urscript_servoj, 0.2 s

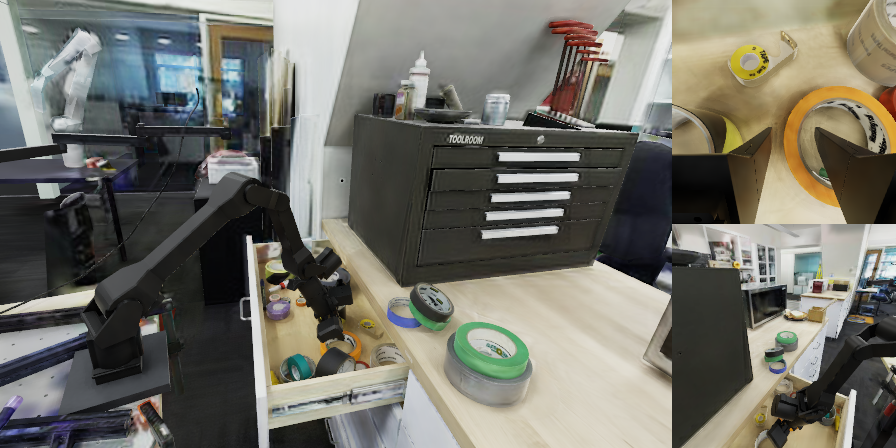R joints 19 147 78 3 21 37, 475 100 -126, 48 -20 -85, -38 -92 1, 39. Camera 96 -539 459, 45 82 -35, 88 -46 5
servoj([0.3299, 2.5683, 1.3687, 0.0577, 0.3593, 0.6414])
rq_move(138)

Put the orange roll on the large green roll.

servoj([0.3285, 2.5837, 1.3721, 0.0709, 0.3552, 0.6400])
rq_move(139)
